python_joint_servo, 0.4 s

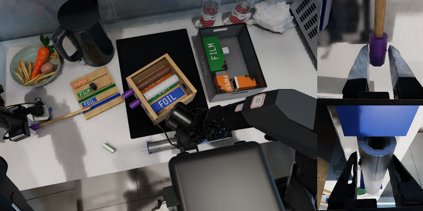R joints 48 113 -59 13 -1 139, 227 -43 42, 0 30 -95, -100 4 1, 30. L joints 17 125 -101 51 -5 99, 398 437 44, -2 1 -100, -99 -13 2, 20. Camera 162 40 743, 29 -7 -96, -24 -97 0
right.servo_j([0.842, 1.972, -1.031, 0.228, -0.017, 2.419])
right.gripper.move(0.030)
left.servo_j([0.293, 2.177, -1.771, 0.891, -0.091, 1.724])
left.gripper.move(0.020)

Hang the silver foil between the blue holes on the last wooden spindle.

right.servo_j([0.856, 1.917, -1.080, 0.313, -0.027, 2.435])
right.gripper.move(0.000)
left.servo_j([0.202, 2.046, -1.558, 0.799, -0.073, 1.597])
left.gripper.move(0.000)
